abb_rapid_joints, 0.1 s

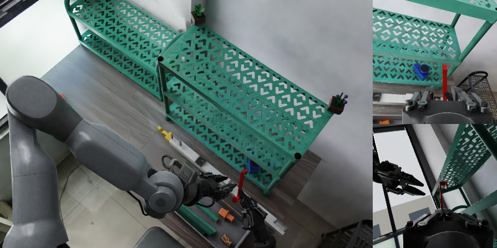R joints -31 47 -45 73 95 39 -60, 476 -7 254, 36 84 42, 91 -22 -34, 4. L joints -55 -47 96 -131 -144 -14 -48, 459 33 327, 66 -31 -69, -12 -94 31, 36. Camera 155 -40 1320, 34 27 -90, 62 -79 0
T_ROB_R: MoveAbsJ [-30.7,46.9,-45.4,73.0,95.5,39.4,-60.1], vmax, fine, tool0;
T_ROB_R: g_MoveTo 3.7;
T_ROB_L: MoveAbsJ [-55.2,-47.5,96.3,-130.5,-144.0,-14.2,-48.0], vmax, fine, tool0;
T_ROB_L: g_MoveTo 36.2;

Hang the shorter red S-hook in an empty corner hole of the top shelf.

T_ROB_R: MoveAbsJ [-30.7,49.8,-44.3,68.5,97.2,39.3,-64.2], vmax, fine, tool0;
T_ROB_R: g_MoveTo 0.0;
T_ROB_L: MoveAbsJ [-54.2,-49.2,95.4,-130.5,-144.5,-17.4,-49.2], vmax, fine, tool0;
T_ROB_L: g_MoveTo 35.6;
